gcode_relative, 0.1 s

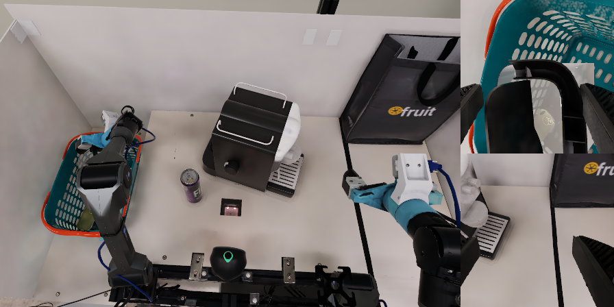R 206 -291 493, 79 -3 -62, 1 -100 5, 93. L 388 503 226, 3 68 -73, 32 -70 -64, 93. Camera -93 28 1072, 51 2 -86, 5 -100 1

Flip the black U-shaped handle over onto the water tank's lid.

T2 G91 G1 X0.4 Y-1.5 Z5.8 A-0.5 B-1.2 C-0.9 S93.0
